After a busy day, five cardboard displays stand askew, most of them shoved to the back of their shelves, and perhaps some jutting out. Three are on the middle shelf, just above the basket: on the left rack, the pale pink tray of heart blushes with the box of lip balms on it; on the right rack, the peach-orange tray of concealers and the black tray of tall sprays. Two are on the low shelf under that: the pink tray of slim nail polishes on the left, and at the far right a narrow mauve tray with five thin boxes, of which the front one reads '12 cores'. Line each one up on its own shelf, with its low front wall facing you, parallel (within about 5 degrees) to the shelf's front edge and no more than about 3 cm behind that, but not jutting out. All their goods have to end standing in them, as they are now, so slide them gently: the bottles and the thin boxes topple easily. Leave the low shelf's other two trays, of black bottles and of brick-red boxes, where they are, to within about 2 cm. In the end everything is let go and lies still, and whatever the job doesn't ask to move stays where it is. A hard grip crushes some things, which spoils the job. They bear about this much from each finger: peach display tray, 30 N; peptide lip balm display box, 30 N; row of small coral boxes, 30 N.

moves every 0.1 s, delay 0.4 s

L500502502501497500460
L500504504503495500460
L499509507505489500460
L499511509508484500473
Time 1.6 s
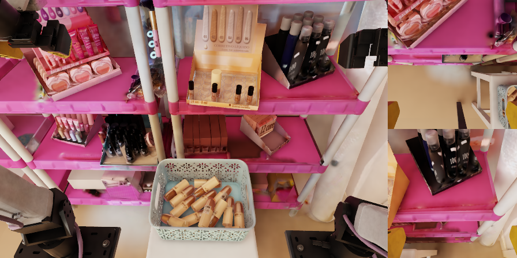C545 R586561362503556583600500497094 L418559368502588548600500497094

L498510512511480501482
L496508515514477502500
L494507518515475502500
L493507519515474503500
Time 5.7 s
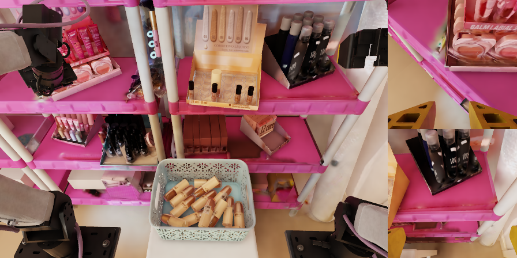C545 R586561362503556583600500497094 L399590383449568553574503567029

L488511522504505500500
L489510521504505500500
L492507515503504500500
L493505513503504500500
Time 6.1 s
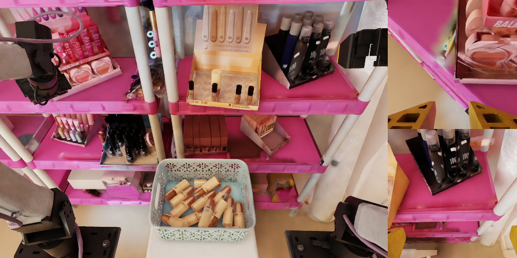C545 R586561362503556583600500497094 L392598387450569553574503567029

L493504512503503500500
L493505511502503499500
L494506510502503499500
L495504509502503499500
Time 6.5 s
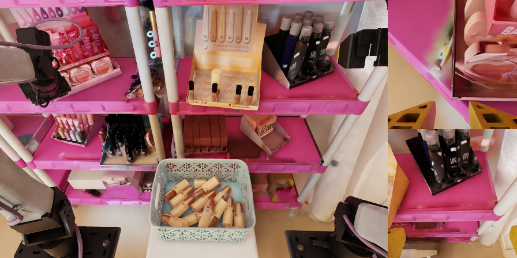C545 R586561362503556583600500497094 L389601391451568555575502566029

L495503510502503500500
L494506511502503499500
L493507511
L494508510
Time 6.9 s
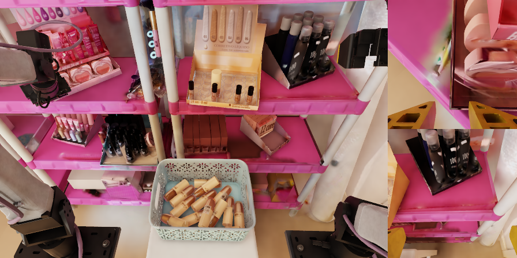C545 R586561362503556583600500497094 L388603393451567555576502565029

L497507505499503499500
L500506502498503499500
L500506501497503499500
L500506501497503499500
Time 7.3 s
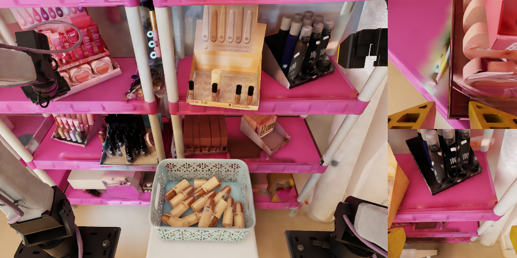C545 R586561362503556583600500497094 L386603395450565557575500566029

L500505500497503499500
L500505500497503498500
L501505499497502498500
L501505498
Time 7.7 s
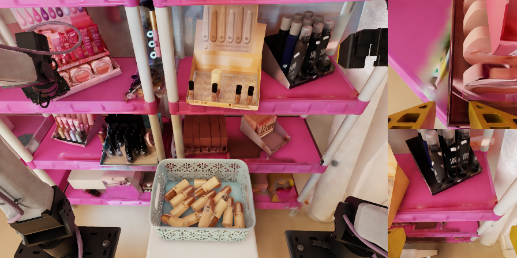C545 R586561362503556583600500497094 L386603396450565558576500565029

L502504497
L501504497
L501504497
L501504497
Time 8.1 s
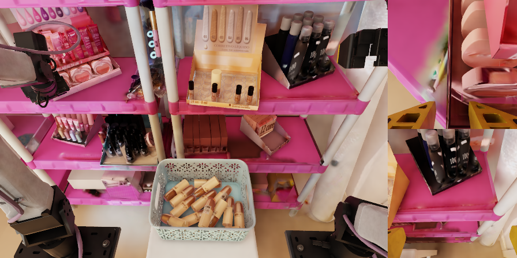C545 R586561362503556583600500497094 L386604397452565558577500564029

L501504497
L501504497
L501503497
L501503498
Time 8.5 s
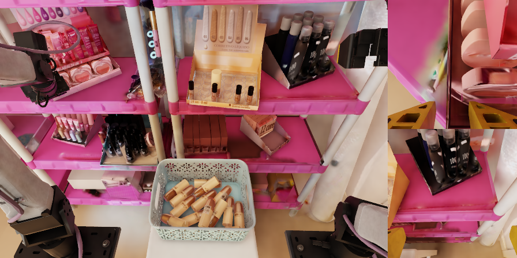C545 R586561362503556583600500497094 L386604397452566558577500564029

L501503498
L501502498
L501502498
L501502498
L500502498
L501502498
L501502498
L500502498
L501502498499500500472
L501502498499500500472
L500503498499500501489
L502502500
L502503500
L502503500
